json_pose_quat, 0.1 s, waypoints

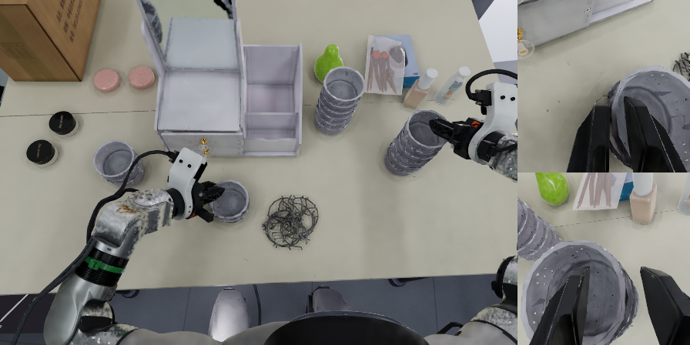R 395 -252 138, 71 27 -66, 10 -95 -28, 37. L 286 150 51, 49 -56 -67, -52 -80 30, 10. Camera 70 62 694, 37 2 -93, 5 -100 0
{"right": {"position": [0.395, -0.252, 0.138], "rotation": [0.152, -0.910, 0.010, -0.386], "gripper": 0.037}, "left": {"position": [0.286, 0.150, 0.051], "rotation": [0.243, 0.890, -0.202, 0.328], "gripper": 0.010}}

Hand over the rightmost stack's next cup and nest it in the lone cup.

{"right": {"position": [0.396, -0.252, 0.138], "rotation": [0.156, -0.909, 0.011, -0.386], "gripper": 0.000}, "left": {"position": [0.286, 0.149, 0.052], "rotation": [0.243, 0.889, -0.204, 0.330], "gripper": 0.030}}
